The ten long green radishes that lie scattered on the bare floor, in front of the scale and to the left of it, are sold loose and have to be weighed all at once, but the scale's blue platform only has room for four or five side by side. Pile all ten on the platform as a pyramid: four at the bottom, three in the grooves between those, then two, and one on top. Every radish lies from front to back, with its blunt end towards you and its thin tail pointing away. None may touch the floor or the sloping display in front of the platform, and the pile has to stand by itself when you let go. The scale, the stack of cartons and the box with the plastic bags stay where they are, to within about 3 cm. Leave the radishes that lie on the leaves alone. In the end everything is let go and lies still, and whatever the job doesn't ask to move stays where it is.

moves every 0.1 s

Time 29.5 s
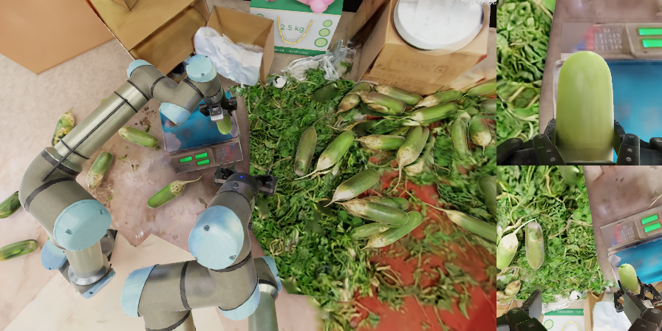C579 R490654276508588547401500517088 L456717342500600500402500482060

L503500509500509500490
L501500505500504500490
hold
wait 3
L500506500
L500511500
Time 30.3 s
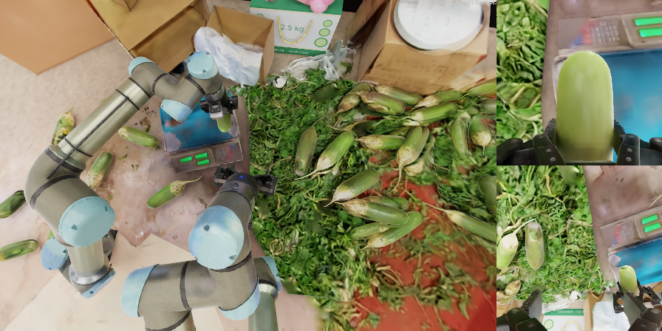C579 R490654276508588547401500517088 L456717344500600500401500487060

L499522500
L499530500
L499532500
L500528500
L499518500
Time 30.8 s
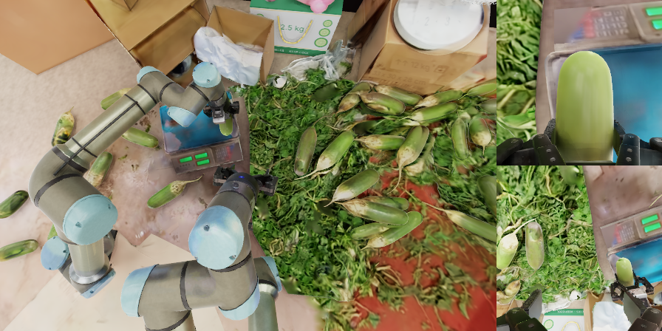C579 R490654276508588547401500517088 L456729344500600500401500487060

L499511500
L499505500
L500503500
L500502500500500500514
L500502500500500500506
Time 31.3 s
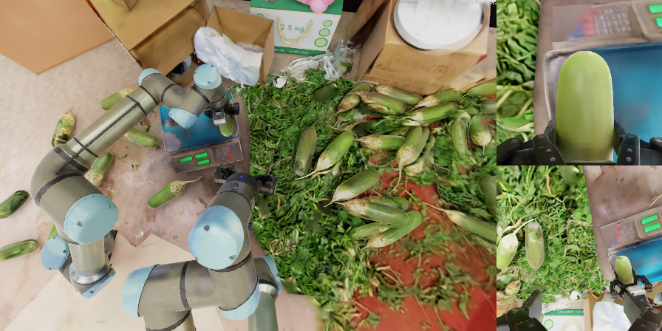C579 R490654276508588547401500517088 L456730344500600500401500487063

L500502500500500500506
L500502500
hold
hold
hold
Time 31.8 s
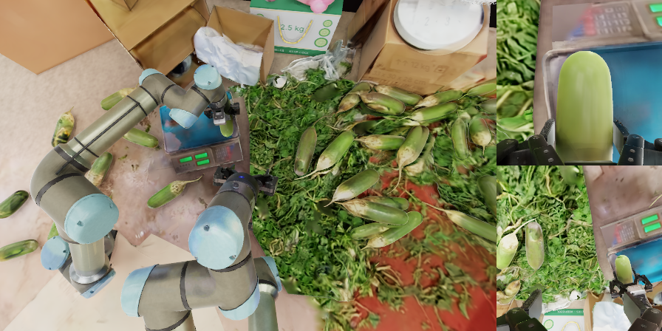C579 R490654276508588547401500517088 L456731344500600500401500487066

hold
L500494500
L500488500
L495476499500498500500
L491467498500496500500
L474467495500490500500
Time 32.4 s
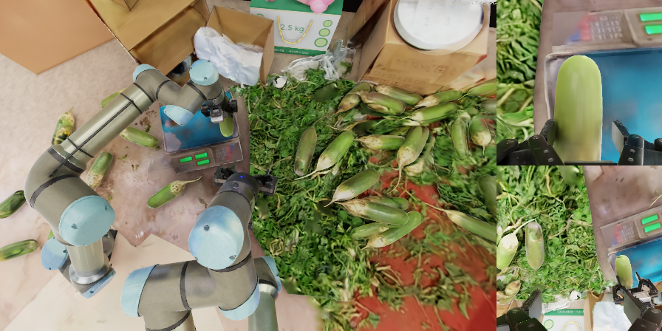C579 R490654276508588547401500517088 L454723343499600500401499484066

L460473493500485500500
L440487489500477500522
L431496487501473500522
L423503485501471500521
L423502486501471500507
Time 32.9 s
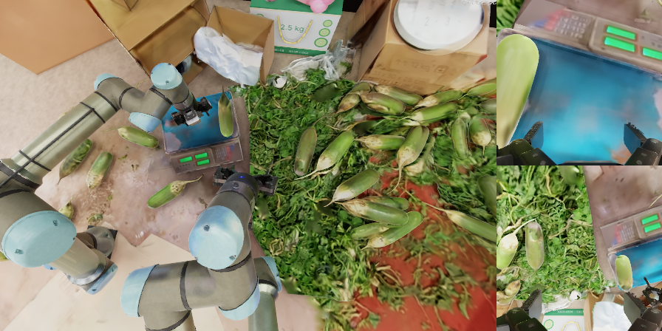C579 R490654276508588547401500517088 L426720338499600500414499449088

L422503486500471499500
L423503486500470499500
L423503485500471499500
L423503485501470500500
L423504485501471500500
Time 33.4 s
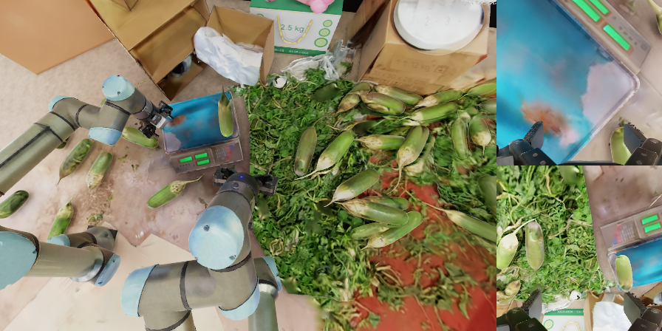C579 R490654276508588547401500517088 L390722331500600500447500416088

L423504485500470500500
L423504485500471500500
L423503485500470500500
L423504485501471500500
L422504485500471500500
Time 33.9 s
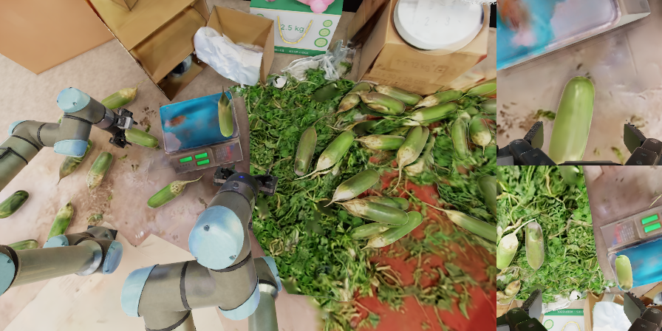C579 R490654276508588547401500517088 L355724324500600500491500400088

L422505485500471500500
L422504485500470500500
L423504485501470500500
L423504485501471500500
L423505485500471500500
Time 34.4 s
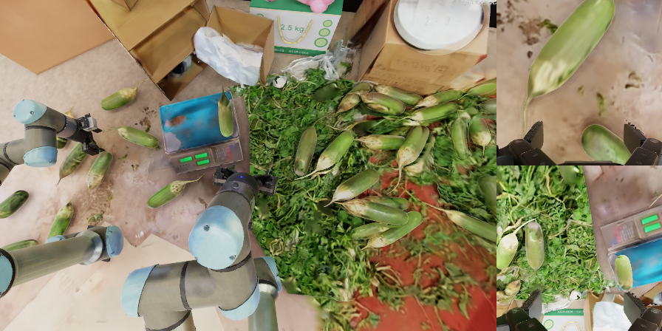C579 R490654276508588547401500517088 L319726317500600500536500407088

L423505485500471500500
L423505485500470500500
L423504485501470500500
L428508486500472500500
L434512487500475500500
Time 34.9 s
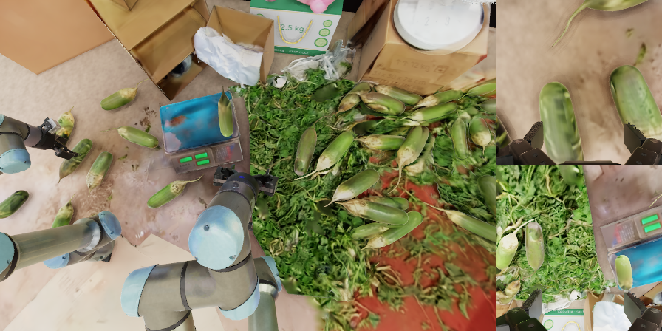C579 R490654276508588547401500517088 L285729310500600500574500433088

L451519490500482500500
L464523492500487500500
L484521496500494500500
L493517499500497500500
L500509500
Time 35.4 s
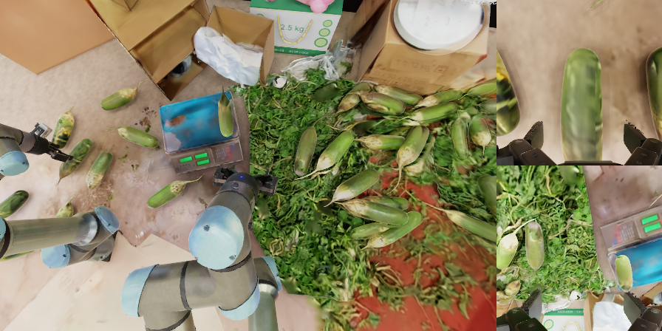C579 R490654276508588547401500517088 L273737307500600500583500445088

L501504500
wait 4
L501505500
L500510501
L500522502
L500530502
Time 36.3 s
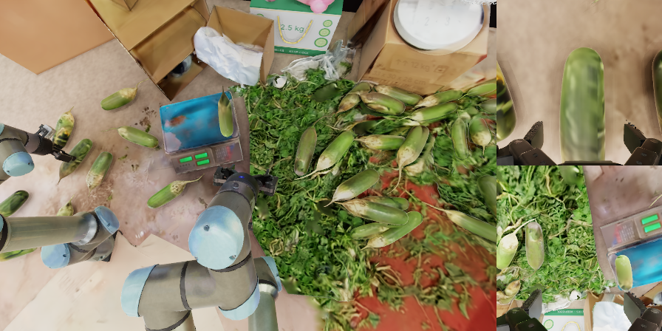C579 R490654276508588547401500517088 L273743308500600500583500445088

L501533501
L500530500
L500521500
L500514500
L500505500
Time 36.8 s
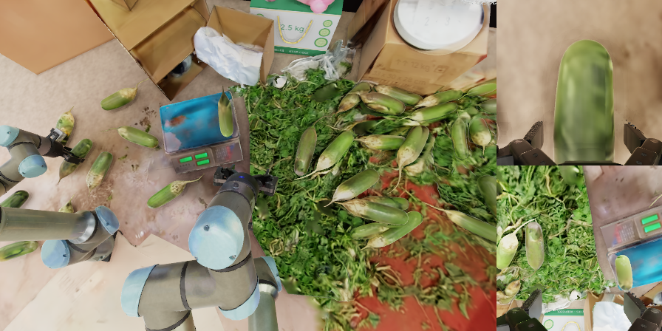C579 R490654276508588547401500517088 L273753308500600500583500445088

L500502500
L500500500500501500460
L500499500500501500460
L500499500500500500460
L500499500500500500472
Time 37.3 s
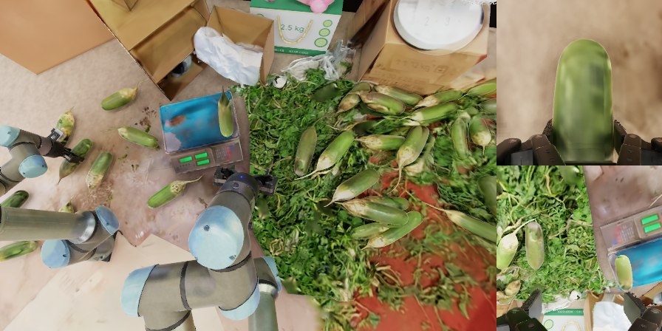C579 R490654276508588547401500517088 L274753308500600500583500444062

L499499500500500500479
L499499500500500500479
L499494500500500500479
L499488501
L500474501
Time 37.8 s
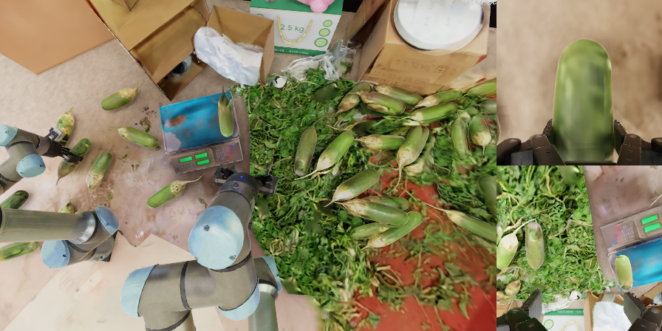C579 R490654276508588547401500517088 L273750308500600500583499444062

L500464501
L509456502500504500490
L518457504500507500490
L537466508500515500490
L549476511501521500490
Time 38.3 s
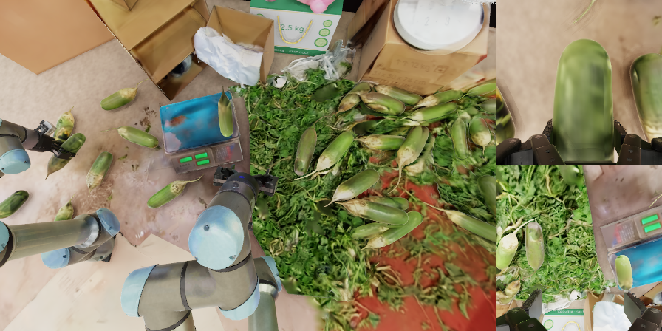C579 R490654276508588547401500517088 L282733310500600500576500435062

L564486513500527500490
L569489514500529500490
L573492515500530500490
L573493515500531500490
L574493515500531500490
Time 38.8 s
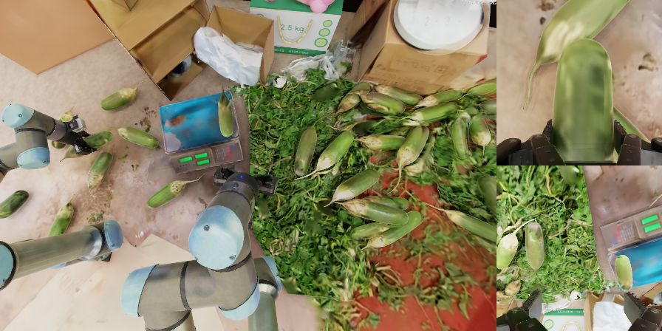C579 R490654276508588547401500517088 L314729317500600500539500408062

L574493515500531500490
L573493514500530500490
L573493514500530500490
L573493514500531500490
L573493515500531500490
